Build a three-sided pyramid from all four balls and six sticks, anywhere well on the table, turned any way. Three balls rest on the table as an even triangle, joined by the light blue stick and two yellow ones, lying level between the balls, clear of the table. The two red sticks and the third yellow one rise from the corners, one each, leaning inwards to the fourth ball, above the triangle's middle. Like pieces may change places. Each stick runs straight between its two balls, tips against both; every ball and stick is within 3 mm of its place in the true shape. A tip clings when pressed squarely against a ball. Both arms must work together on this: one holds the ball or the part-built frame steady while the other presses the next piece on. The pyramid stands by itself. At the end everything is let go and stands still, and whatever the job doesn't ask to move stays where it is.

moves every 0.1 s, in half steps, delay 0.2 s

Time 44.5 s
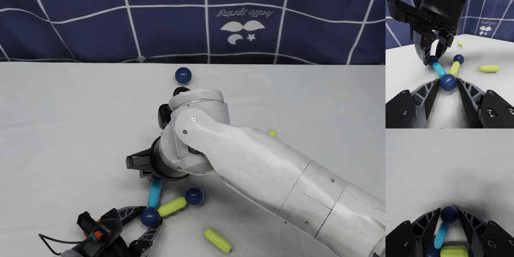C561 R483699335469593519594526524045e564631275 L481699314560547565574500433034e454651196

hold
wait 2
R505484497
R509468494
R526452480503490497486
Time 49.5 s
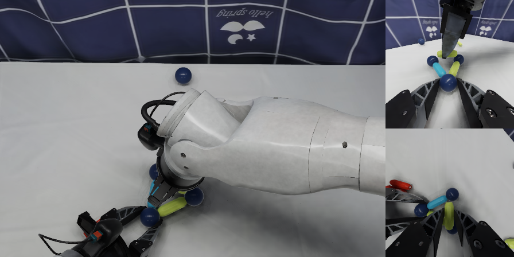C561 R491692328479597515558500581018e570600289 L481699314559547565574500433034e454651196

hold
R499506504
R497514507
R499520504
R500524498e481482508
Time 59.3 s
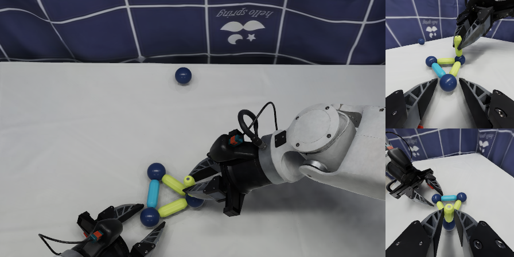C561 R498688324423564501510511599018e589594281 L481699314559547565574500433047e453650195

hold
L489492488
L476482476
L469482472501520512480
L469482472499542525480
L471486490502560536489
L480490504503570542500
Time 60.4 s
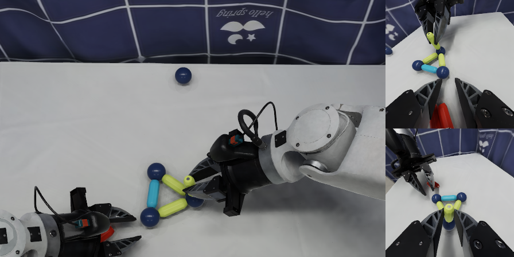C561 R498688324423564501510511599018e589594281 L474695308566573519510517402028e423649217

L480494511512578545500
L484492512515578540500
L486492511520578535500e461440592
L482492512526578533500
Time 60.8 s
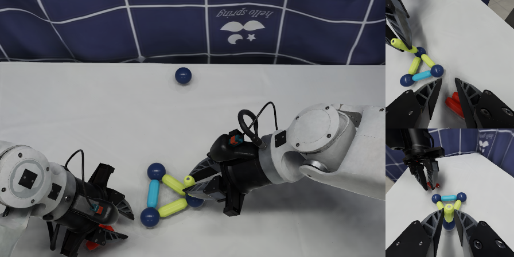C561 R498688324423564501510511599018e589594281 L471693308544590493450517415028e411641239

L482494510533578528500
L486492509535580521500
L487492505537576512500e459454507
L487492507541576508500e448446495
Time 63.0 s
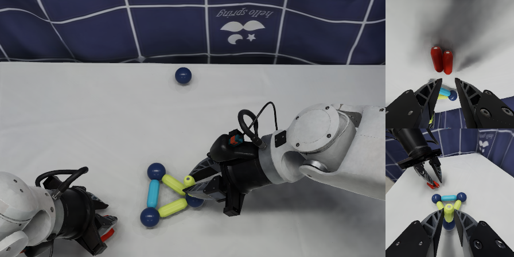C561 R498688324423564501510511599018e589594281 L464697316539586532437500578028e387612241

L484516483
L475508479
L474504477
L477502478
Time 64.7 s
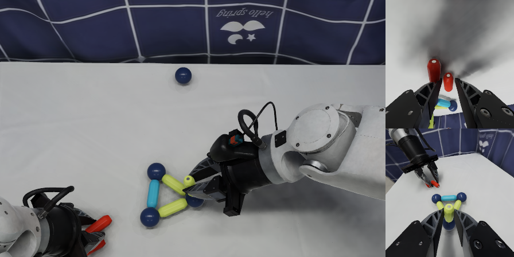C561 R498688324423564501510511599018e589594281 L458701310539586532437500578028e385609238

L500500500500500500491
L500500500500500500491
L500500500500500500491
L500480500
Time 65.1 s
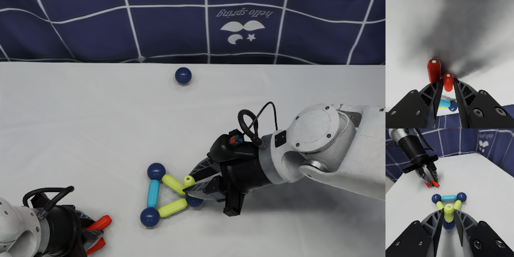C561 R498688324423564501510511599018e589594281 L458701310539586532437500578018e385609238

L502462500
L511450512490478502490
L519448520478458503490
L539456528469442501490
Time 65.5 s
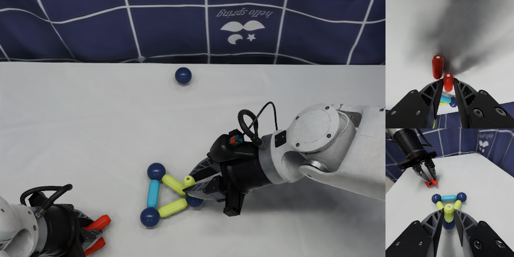C561 R498688324423564501510511599018e589594281 L458696310535589530431503572018e385610238

L542472534464430502490
L550480530455422502490e565566582
L550478530449414501490e574546603
L552474532442406498490e577532608
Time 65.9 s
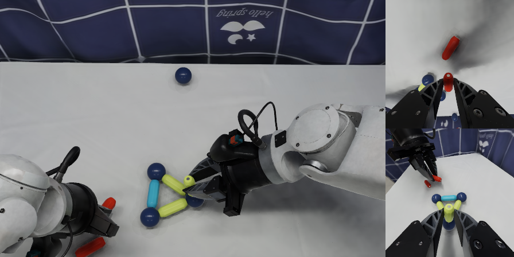C561 R498688324423564501510511599018e589594281 L464690315524594524409514538018e392618246

L555472529439400493490e578520606
L555470529443402484490e565510582
L551470536458416476490e544502552
L539478539469424472490
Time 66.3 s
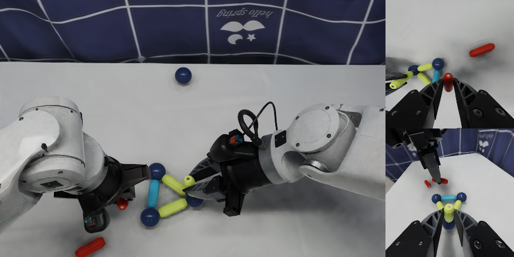C561 R498688324423564501510511599018e589594281 L474686320523597502408522469018e402623259

L539480537474424467490
L540482534478424464490
L539482530478424464490e498518480
L534494523481438469490e499520478
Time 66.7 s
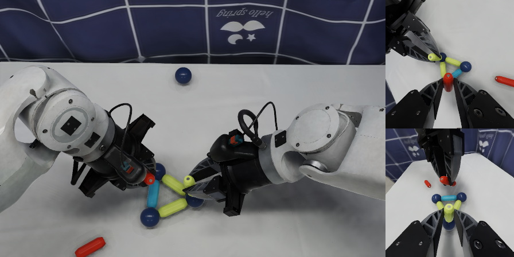C561 R498688324423564501510511599018e589594281 L482682328544590502447528420018e407626262

L523508520487450476490
L514526509493472485490
L506536499497494495490
L502524500
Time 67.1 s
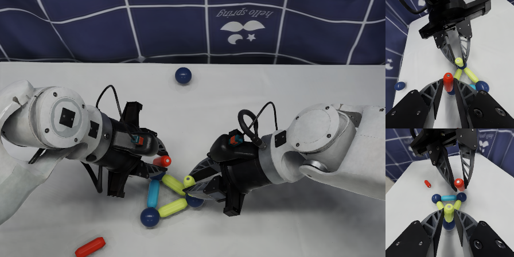C561 R498688324423564501510511599018e589594281 L488683332557581513485526405018e407630258

L502508500
hold
hold
L502508500
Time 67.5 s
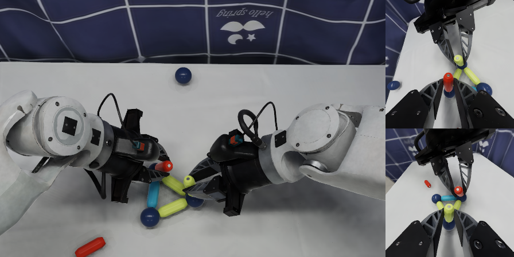C561 R498688324423564501510511599018e589594281 L488686332557581512485525404018e408631257

L504516499
L502520500
L502516500
L500510500
L498506498
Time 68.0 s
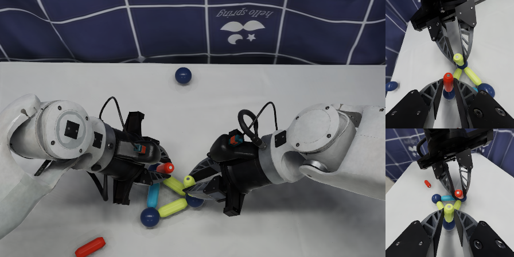C561 R498688324423564501510511599018e589594281 L488689332558581512485525404018e409632257

L500504500
hold
hold
hold
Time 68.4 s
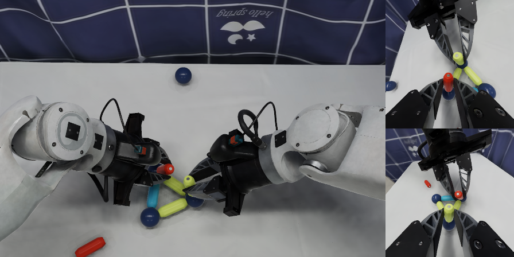C561 R498688324423564501510511599018e589594281 L488689332557581512485525404018e409632257

hold
R500500500500500500514
R500500500500500500512
R500500500500500500508
hold
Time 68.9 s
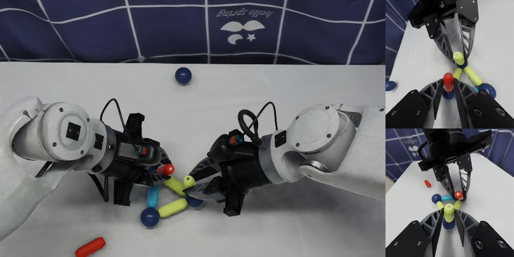C561 R498688324423564501510511599028e589594281 L488689332558581512485525404018e409632257

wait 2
R514486499
R531474499
R550458514502506502520
R561448526502510502520
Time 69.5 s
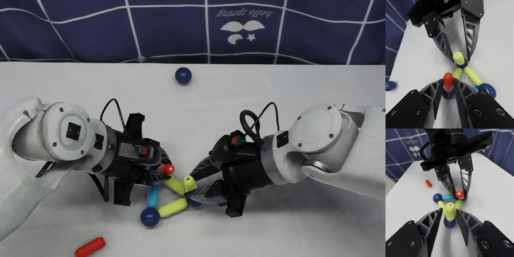C561 R500686323423564500510511599028e591593280 L488689332558581512485525404018e409632257

R534466572507534503510
R501488616513556505500
R477508622511562506500e486554503
R469522621510564506500e470570513
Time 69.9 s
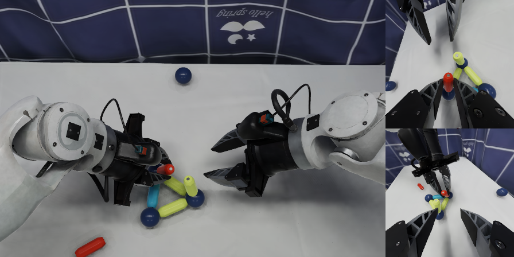C561 R507679338425562523533506594047e595592277 L488689332558581512485525404018e409632257

R465528620510566508500
R462534615510564506500
R456524616510562508500
R453524613510560508500e383584526
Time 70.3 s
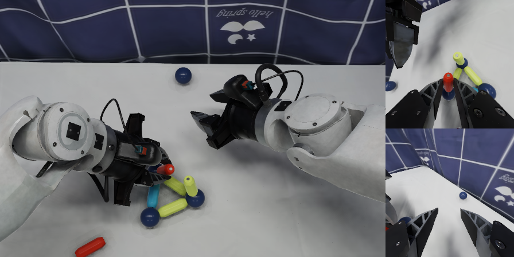C561 R504682367445555563575500566047e586604280 L488689332558581512485525404018e409632257

R457530575505536505500e400570512
R462546531499514504500
R484530510
R488506503
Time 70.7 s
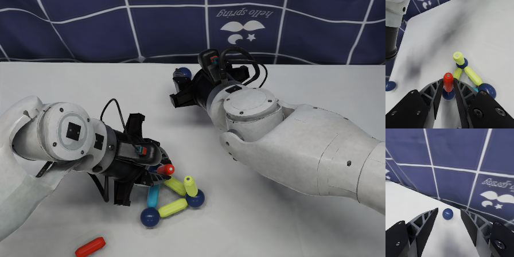C561 R498688385464550579591500542047e570615284 L488689332558581512485525404018e409632257

R494498501
hold
hold
hold
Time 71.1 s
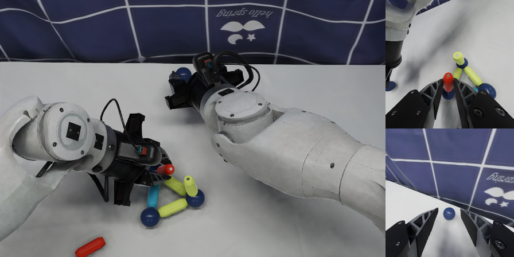C561 R497689385464550579591500541047e565617284 L488689332558581512485525404018e409632257

hold
R498512509
R495526515
R491538516
R487542517
R487536513
R488530509
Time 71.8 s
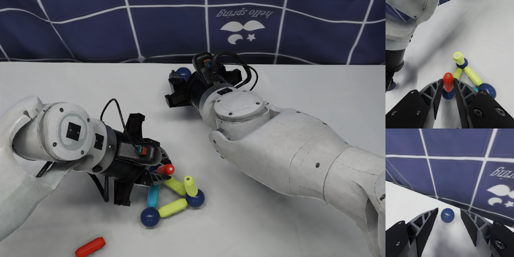C561 R496695389464549579591501541047e559620284 L488689332558581512485525404018e409632257

R490516502
R494508499
R496502499500500498473
R500500500500500498472
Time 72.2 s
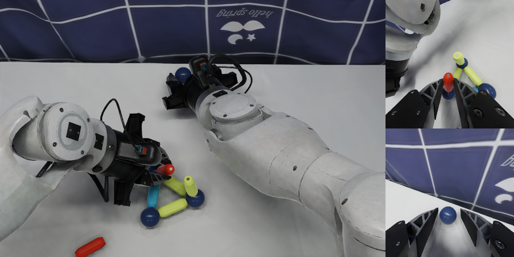C561 R495699391464550579591501541047e552622284 L488689332558581512485525404018e409632257

R500500498500498498484
R498500498500498500487
R500500500500500500487
R502500502500500500487
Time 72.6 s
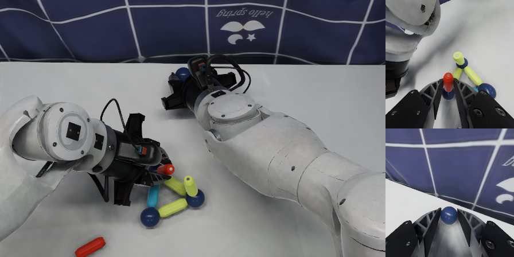C561 R494699390464550579591500541034e552622284 L488689332558581512485525404018e409632257

R502482502
R502464502
R502444479500490498490
R503434456499482496490
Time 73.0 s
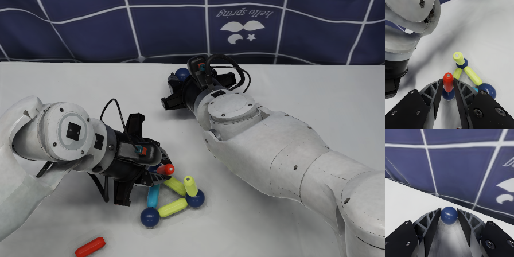C561 R494696390464551578591500542034e557620284 L488689332558581512485525404018e409632257

R512438424496468493490e618460488
R517446398494458489490e622458475
R523450389492458490490
R519450389492458490490
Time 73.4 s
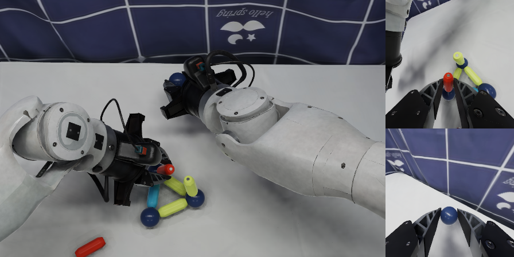C561 R492686373450556566579498562034e574612283 L488689332558581512485525404018e409632257

R515446390494456489490
R513446391494456489490e570460464
R513446391494456489490e560466464
R511450389492458492490
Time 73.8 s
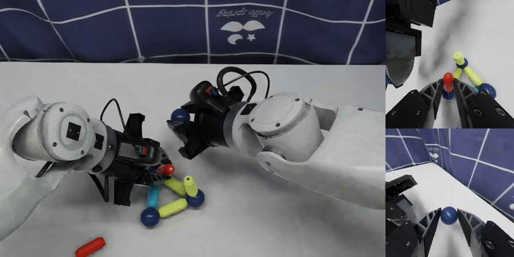C561 R494677348436565542553497585034e591603278 L488689332558581512485525404018e409632257

R511470408494466493490
R508484433497472495490
R506512464497486497490
R505524493e501518496
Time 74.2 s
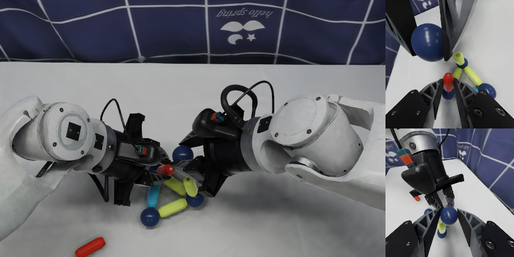C561 R495671327432570520528500596034e598598273 L488689332558581512485525404018e409632257

R504520499e499520496
R501512496
hold
hold
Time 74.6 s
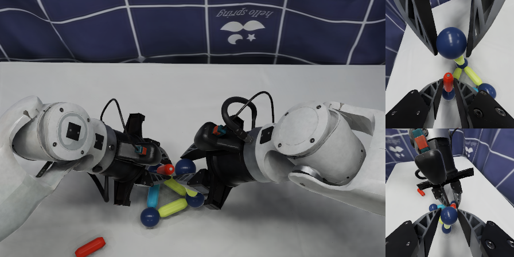C561 R495674326432570519527500596034e599599272 L488689332558581512485525404018e409632257

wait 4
R502508500
R502518500
R502522498
R501520494
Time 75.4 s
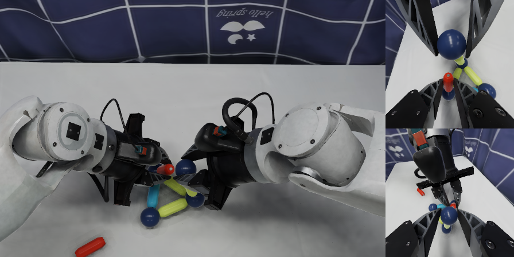C561 R496676326432570520528500596034e599600272 L488689332558581512485525404018e409632257

R501512496
R501508496
R501506496
R501506496
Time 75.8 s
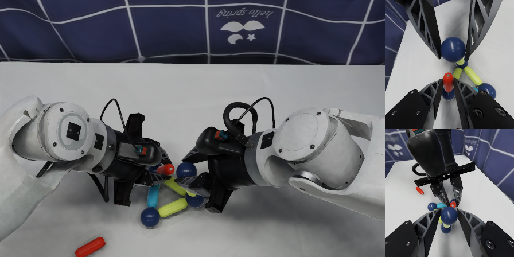C561 R496677326431570520528500596034e599600272 L488689332558581512485525404018e409632257

R499506496
R500504498
hold
hold
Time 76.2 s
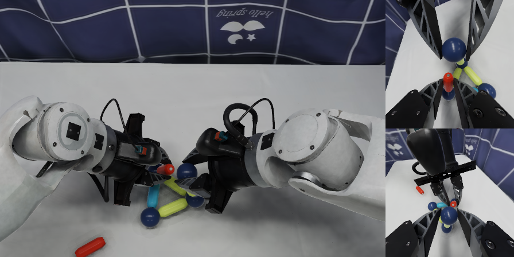C561 R496678326431570520527500596034e598601273 L488689332558581512485525404018e409632257

hold
R495502503
R491502506
R486504509
R482506512
R482508512
R484508510
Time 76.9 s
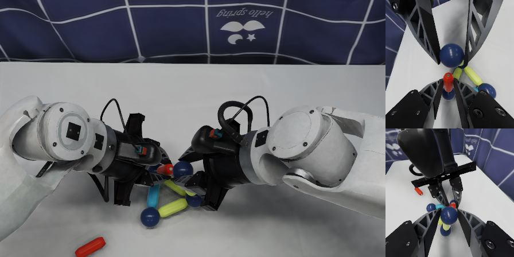C561 R493679328432570520527500596034e596601274 L488689332558581512485525404018e409632257

R487506507
R489506505
R492504502
hold
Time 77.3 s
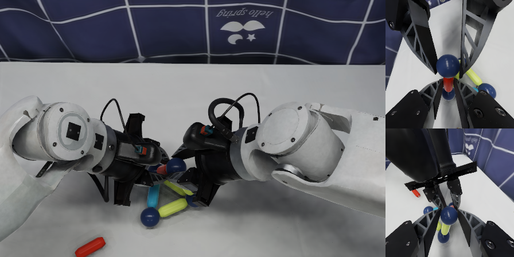C561 R491680329432570519527500596034e594602276 L488689332558581512485525404018e409632257

hold
hold
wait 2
L500500500502502500514
L500500500502502500512
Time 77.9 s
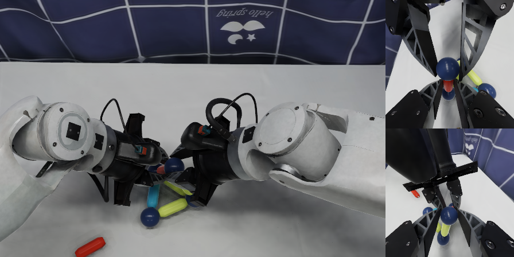C561 R491680330432570520527500596034e593603276 L488689332558581512485525404018e409632257

L498500498500500500508
hold
hold
hold
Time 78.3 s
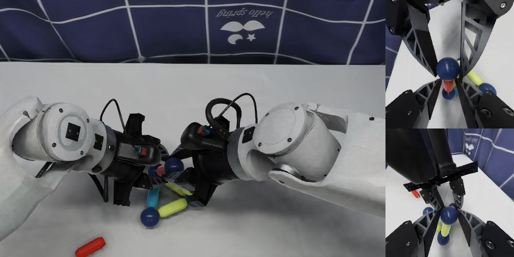C561 R490680330432570519527500596034e593603276 L488690332558581512485525405029e409632257

L491486498
L483474496
L462468484497488505500
L448468468492478508500
L433486439483464514500
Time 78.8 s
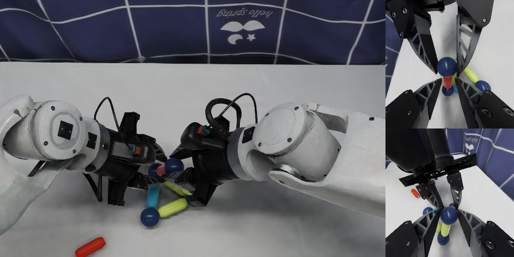C561 R490680330432570519527500596034e593603276 L484686330556582513488524404029e405630254

L423502421478450519500
L421510409476448522500
L423510408476448522500
L426510414478448519500
